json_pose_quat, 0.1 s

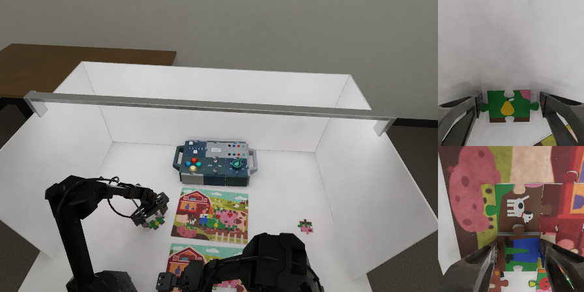R 57 37 17, 0 0 -100, 100 -1 0, 43. L 309 242 13, 2 0 -100, 75 -67 2, 66. Camera -102 -35 935, 68 3 -74, 7 -100 2
{"right": {"position": [0.057, 0.037, 0.017], "rotation": [0.001, -0.710, -0.705, -0.001], "gripper": 0.043}, "left": {"position": [0.309, 0.242, 0.013], "rotation": [0.006, 0.913, 0.408, 0.008], "gripper": 0.066}}

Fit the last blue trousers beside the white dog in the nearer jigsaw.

{"right": {"position": [0.058, 0.036, 0.016], "rotation": [0.001, -0.710, -0.704, 0.000], "gripper": 0.035}, "left": {"position": [0.306, 0.243, 0.010], "rotation": [0.002, 0.912, 0.410, 0.002]}}
